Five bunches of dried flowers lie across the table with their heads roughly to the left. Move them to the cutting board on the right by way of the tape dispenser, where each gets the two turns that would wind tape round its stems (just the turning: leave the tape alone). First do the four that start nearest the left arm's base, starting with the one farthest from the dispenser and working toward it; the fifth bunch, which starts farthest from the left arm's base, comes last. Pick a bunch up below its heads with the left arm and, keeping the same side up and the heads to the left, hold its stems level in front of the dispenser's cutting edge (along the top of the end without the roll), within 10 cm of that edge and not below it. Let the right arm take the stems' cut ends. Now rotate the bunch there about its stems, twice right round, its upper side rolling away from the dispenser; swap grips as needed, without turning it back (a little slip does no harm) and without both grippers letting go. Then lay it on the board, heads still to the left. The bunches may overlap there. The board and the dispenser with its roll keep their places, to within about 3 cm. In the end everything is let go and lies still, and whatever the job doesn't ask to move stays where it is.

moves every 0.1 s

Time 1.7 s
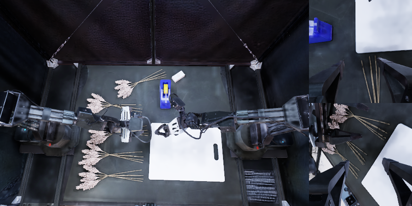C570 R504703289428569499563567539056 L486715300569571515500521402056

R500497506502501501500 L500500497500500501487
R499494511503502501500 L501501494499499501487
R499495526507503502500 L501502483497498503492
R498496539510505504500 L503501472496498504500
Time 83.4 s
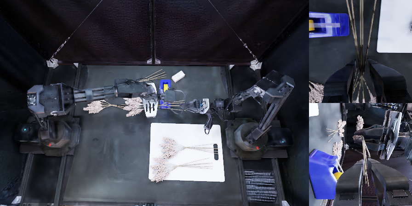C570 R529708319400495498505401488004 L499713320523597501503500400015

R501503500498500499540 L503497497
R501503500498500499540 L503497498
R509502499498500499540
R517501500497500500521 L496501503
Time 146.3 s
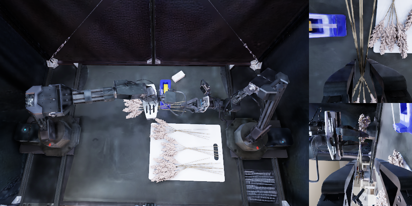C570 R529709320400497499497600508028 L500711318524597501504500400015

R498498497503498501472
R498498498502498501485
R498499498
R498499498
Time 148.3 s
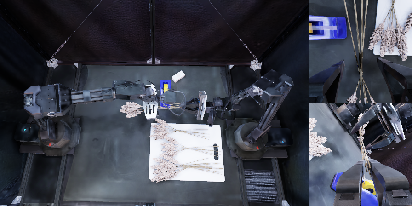C570 R528708319400495496503409542004 L500712318528596501504500400055

R503501503562505502497 L498496500500500493500
R504502501543504500497 L498496500500500494496
R504501500527503500497 L497499501500500496500
R503501500514502500497 L498499500
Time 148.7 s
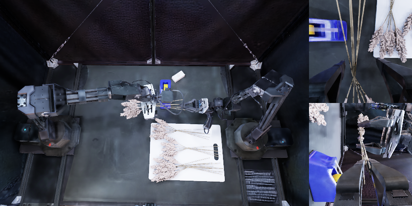C570 R528708319400495496506401487004 L500711318534594502505500400052

R503502501503502499497 L497499500
R503502500 L497499500
R503502500497501499497 L497499500
R503502500497501499497 L498499500
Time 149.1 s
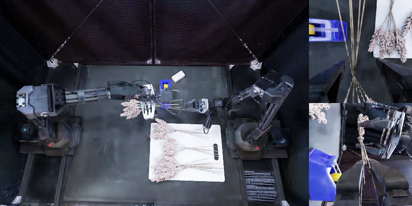C570 R528708319400495496506402482004 L500711318535594502504500400051

R503502500497502499497
R503502500497501499497
R502501500
hold
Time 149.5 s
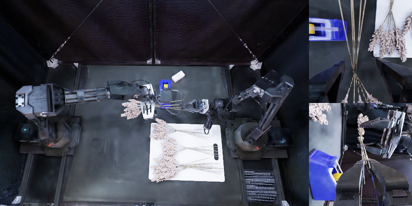C570 R528708319400496496505401484004 L500711318535594501504500400051

hold
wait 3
L500500506
L499500511
L500500510
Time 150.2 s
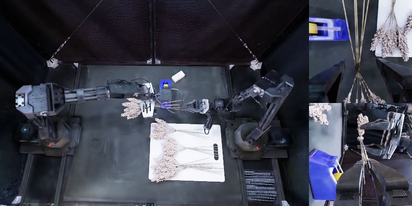C570 R528708319400496497504401485004 L499711320535593502504500400051

L501500506
L501500501500500500460
L502500499500501500460
L502500499500501500463
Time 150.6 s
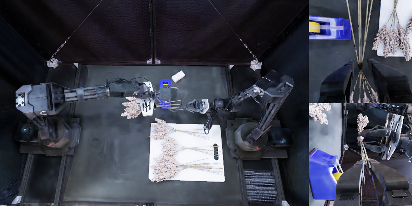C570 R528708319400496497504401485004 L499711321535594501504500400021

L502500499500500500480
L502500500500500500480
L502500500500500500480
R500500500500500500540
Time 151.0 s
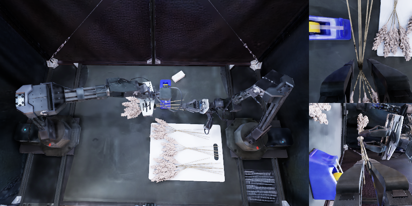C570 R529708319400496497505401485009 L499710321535594501504500400021

R500500500500501500540 L502501500
R509501500499500500540
R517501500498500500522
R531502503486500500508 L502500490
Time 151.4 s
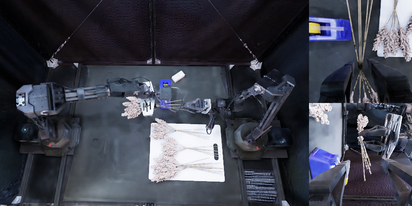C570 R532708319400496497505401488054 L500710321536593502504500400021

R540502503474500500500 L502500480500501500490
R529502503475500500500 L511501460499502501490
R515502502482500499500 L521500444498503501490
R506502502478500500500 L541502442498503501490
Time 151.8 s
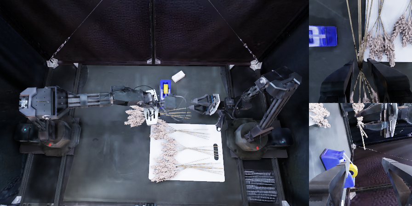C570 R541708321400495499504401516054 L506710308535594500503498400021

R506502508471503500500 L557504447498504500490
R510501516459505501500 L568511465499503500490
R512502519450506501500 L573516479499503500490
R514501522446507503500 L567527490498502501490
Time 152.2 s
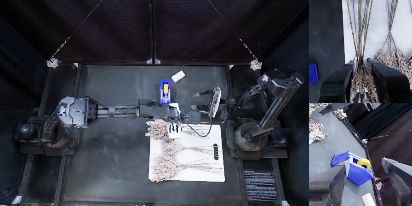C570 R544708326400495507508424565054 L530716296535594496498497400020

R514501522445507505500 L559535498
R513501519454506505500 L538539500498501500490
R511502515462504505500 L520540500
R507501512475503504500 L510528502
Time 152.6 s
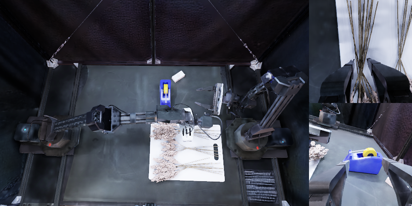C570 R548708332401496516516468593054 L542730296533594494497495400020

R505502508484502503500 L506520503
R502502505493501501500 L504507504
R501501503 L502501502
R500501503 L501499502500500500519
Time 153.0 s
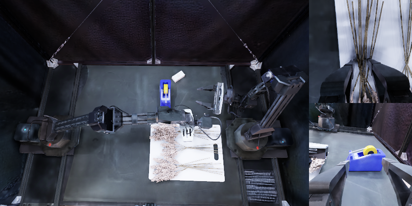C570 R550708333402496518518482597054 L544736296534594494497495400022

R500501503 L500497501500500500519
R500501503 L500496501500500500515
R500501503 L501494501
R500501503 L500494501
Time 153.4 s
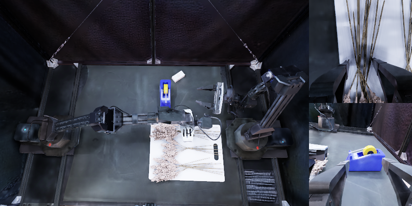C570 R550708334402496518518482597054 L544736296534594494497495400038

L501495501
L500496501
L501495501
L501494502
L500496501
L501496501
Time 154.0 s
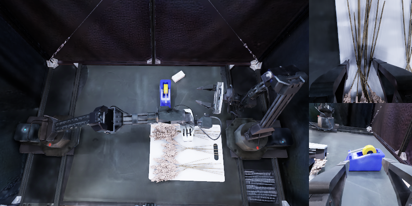C570 R550708334402496518518482597054 L544736297534594494497495400038

L500497501
L500497500
L500498499
hold
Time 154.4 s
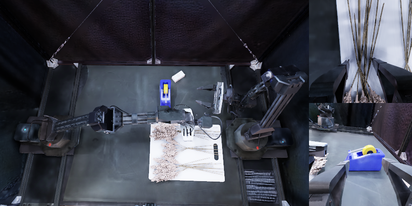C570 R550708334402496518518482597054 L544734297534594494497495400038

hold
hold
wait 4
L500494501
L499490501
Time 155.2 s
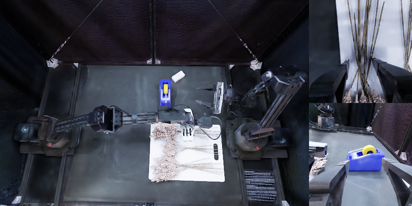C570 R550708334402496518518482597054 L544735297534594494497495400038

L497477500
L496465499
L494458501
L492456501
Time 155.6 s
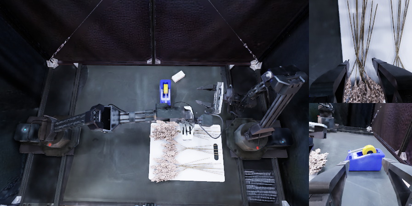C570 R550708334402496518518482597054 L542724296533594494497495400038

L494463500
L495472501
L498484501
L499493501
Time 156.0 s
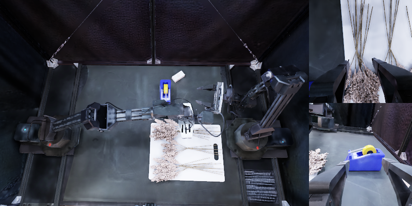C570 R550708334402496518518482597054 L540715297534594494496495400038

hold
hold
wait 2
L500502500
hold
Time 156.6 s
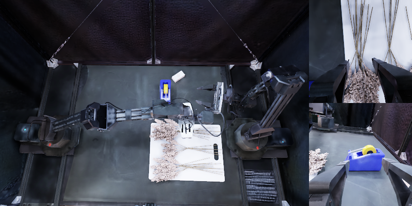C570 R550708334402496518518482597054 L540715297534594494497495400038

hold
hold
hold
hold
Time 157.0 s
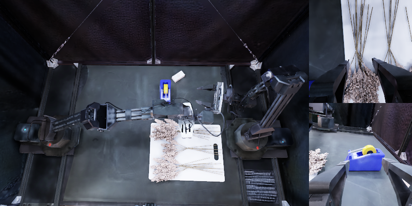C570 R550708334402496518518482597054 L540715297534594494497495400038

hold
L500503500
L500504500
L500503500
L499503500
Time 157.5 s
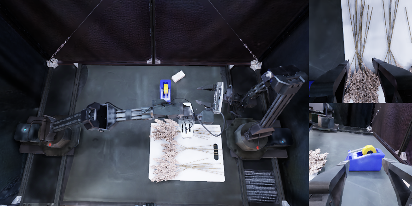C570 R550708334402496518518482597054 L540715297535594494497495400038

L500502500
hold
hold
hold
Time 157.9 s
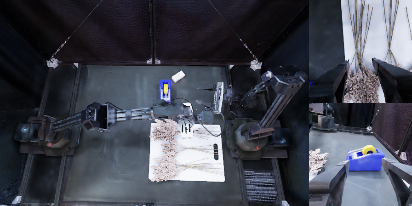C570 R550708334402496518518482597054 L540715297534594494497495400038

done
